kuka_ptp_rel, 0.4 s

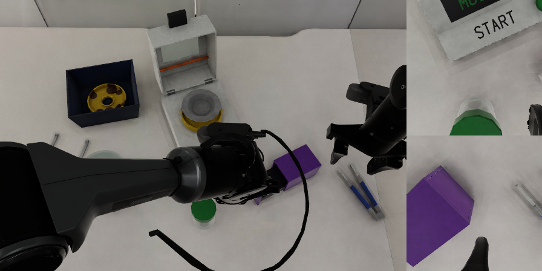R joints 0 101 -55 8 48 11, 299 -259 88, -5 11 -99, -24 -97 -10, 62. L joints -61 115 -75 18 46 -70, 239 -34 93, 24 -1 -97, -3 -100 1, 0. Camera 3 7 713, 49 1 -87, 1 -100 0

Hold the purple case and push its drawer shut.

R: PTP_REL {A1 1.60, A2 2.76, A3 -5.91, A4 3.52, A5 5.51, A6 14.71}
R: GRIP(71.6)
L: PTP_REL {A1 0.05, A2 1.67, A3 1.22, A4 0.49, A5 -2.84, A6 -1.27}
